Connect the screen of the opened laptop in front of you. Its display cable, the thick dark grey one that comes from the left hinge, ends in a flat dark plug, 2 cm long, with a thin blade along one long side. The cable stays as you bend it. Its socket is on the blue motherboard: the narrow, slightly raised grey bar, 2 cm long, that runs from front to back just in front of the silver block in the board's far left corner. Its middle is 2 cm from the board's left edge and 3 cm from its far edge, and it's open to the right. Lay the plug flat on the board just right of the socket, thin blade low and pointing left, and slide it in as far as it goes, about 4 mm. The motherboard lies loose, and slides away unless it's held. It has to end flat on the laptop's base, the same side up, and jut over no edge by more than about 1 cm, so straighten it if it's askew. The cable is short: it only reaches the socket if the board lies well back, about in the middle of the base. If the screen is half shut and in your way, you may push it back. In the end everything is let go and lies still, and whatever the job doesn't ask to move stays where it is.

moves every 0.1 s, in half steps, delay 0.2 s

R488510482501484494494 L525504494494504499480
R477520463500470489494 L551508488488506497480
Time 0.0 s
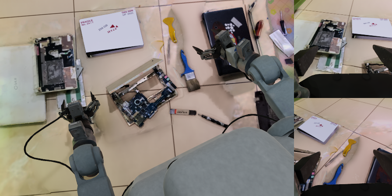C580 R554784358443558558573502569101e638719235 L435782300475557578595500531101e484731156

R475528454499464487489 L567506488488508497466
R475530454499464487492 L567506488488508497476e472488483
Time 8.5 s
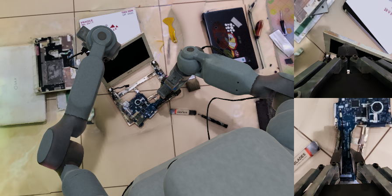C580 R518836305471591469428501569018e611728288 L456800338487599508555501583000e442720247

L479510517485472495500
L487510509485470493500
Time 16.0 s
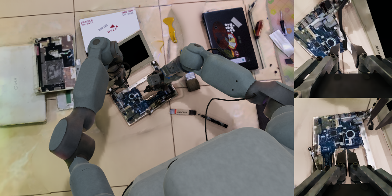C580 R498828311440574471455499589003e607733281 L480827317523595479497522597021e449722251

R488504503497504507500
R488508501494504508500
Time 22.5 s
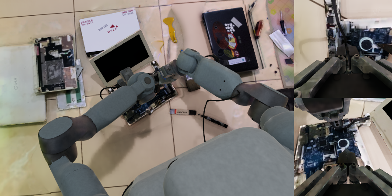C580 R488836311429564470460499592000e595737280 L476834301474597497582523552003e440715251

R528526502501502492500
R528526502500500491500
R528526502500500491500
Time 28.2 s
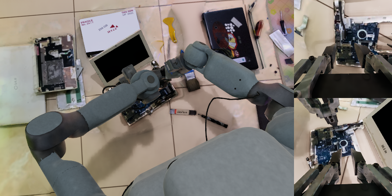C580 R495822313431567472462500592023e608733279 L480818299474596498582524552037e433707254

R511486500 L506492496e499472526
R512488499 L505490502
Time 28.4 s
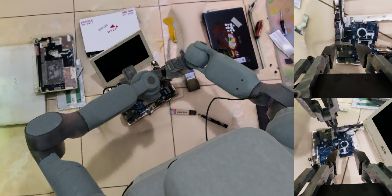C580 R495820313431567472462499592029e610733279 L480817298474597497582523553039e433706254

R513488499 L508492497
R511488500 L509494495
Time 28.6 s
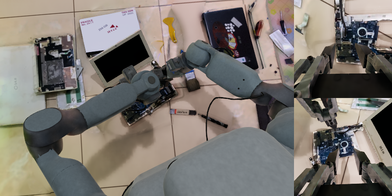C580 R496819313431567472461499592030e610733279 L480817298474597498582523553039e433704256

R507494499 L506496496e504486515
R503498497 L503498497e504486515
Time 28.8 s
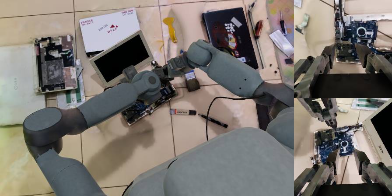C580 R497817314431567472461499592030e612732279 L481816298474597498582523552039e433703257

R504500495 L503498503
R503500497 L504500500
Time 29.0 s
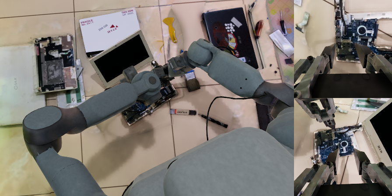C580 R497817314431567472461499592030e612732279 L481816297474597497582523553039e433702258

R505500498 L507500499
R505500498 L504500500
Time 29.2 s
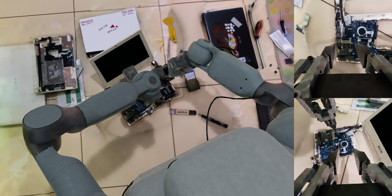C580 R497817314431567472461499592030e612732279 L481815298474596498582524552039e433701258

hold
hold
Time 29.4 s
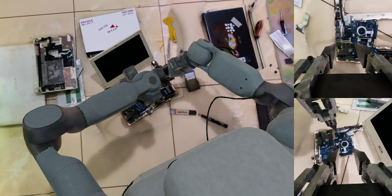C580 R497817314431567471461499592030e612732279 L481815298474596498582523552039e433701258

hold
hold
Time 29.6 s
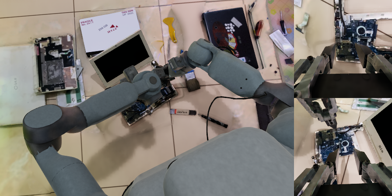C580 R498817314431567471461500592030e612732279 L481815298474597498582523552039e433701258

hold
hold
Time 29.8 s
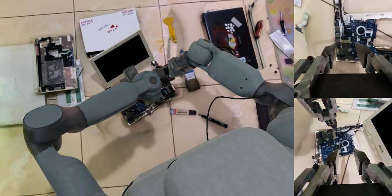C580 R498817314432567471461500592030e612732279 L481815298474597498582523552039e433701258

hold
hold
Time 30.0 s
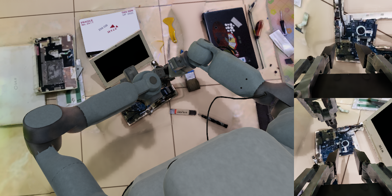C580 R498817314432567471461500592030e612732279 L481815298474597498582523552039e433701258

hold
hold
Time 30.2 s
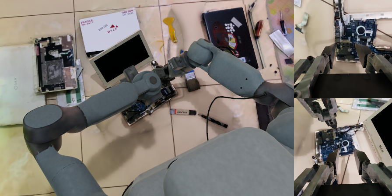C580 R498817314432567471461500592030e612732279 L481815298474597498582523552039e433701258

hold
hold
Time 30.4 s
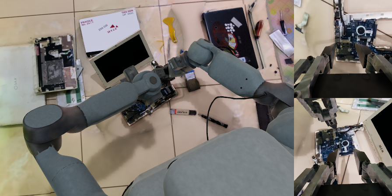C580 R498817314432567471461500592030e612732279 L481815298474597498582523552039e433701258

hold
hold
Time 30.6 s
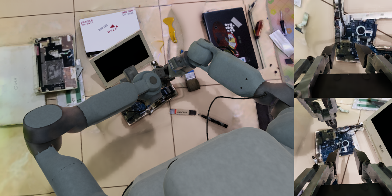C580 R498817314432567471461500592030e612732279 L481815298474597498582523552039e433701258

done
